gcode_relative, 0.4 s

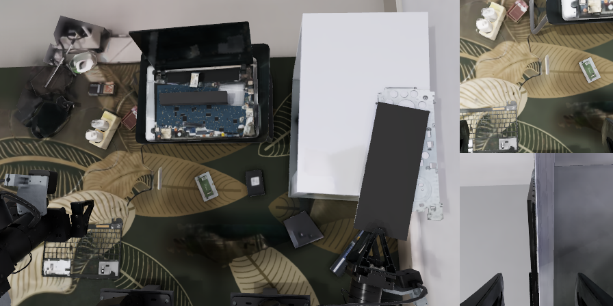R 218 -395 382, 98 -22 -1, -1 2 -100, 53. L 279 225 444, 43 -1 -90, -3 -100 -1, 98. Camera 282 -194 1091, 15 12 -98, 0 -99 -12

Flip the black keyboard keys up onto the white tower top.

T1 G91 G1 X5.8 Y-1.5 Z0.0 A0.2 B0.0 C-0.1 S50.0
